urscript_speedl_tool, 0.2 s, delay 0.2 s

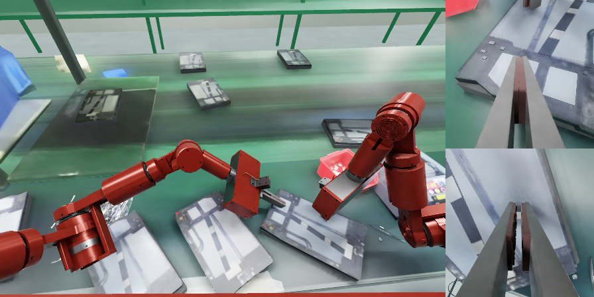R 278 522 274, 0 100 0, 81 1 58, 4. L 162 527 311, 81 57 -13, -16 1 -99, 0. Base. Head 0 45. Camera 569, 0 71 71, 100 0 0

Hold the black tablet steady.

speedl(in_tool([0.005, 0.002, 0.006, -0.01, 0.02, 0.00]), a=5) # right
rq_move(255) # right
speedl(in_tool([-0.003, 0.001, 0.001, 0.00, 0.00, 0.00]), a=5) # left
rq_move(255) # left
set_base([0.000, 0.000, 0.00])
set_head([0.00, 0.00])
